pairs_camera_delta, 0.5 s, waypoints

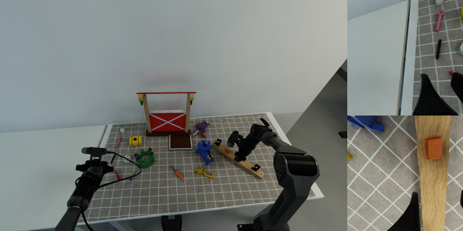R 341 208 922, -9 60 79, 61 -59 52, 50. L -345 222 808, -28 3 96, 95 13 27, 34. Camera 889, 0 -67 -75

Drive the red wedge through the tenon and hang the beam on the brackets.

R: position x=+0 y=+0 z=-1 rotation rx=-0.5 ry=+0.2 rz=-0.2 grip=+1 | L: position x=-5 y=+31 z=+19 rotation rx=+9.6 ry=+5.8 rz=+4.8 grip=-1
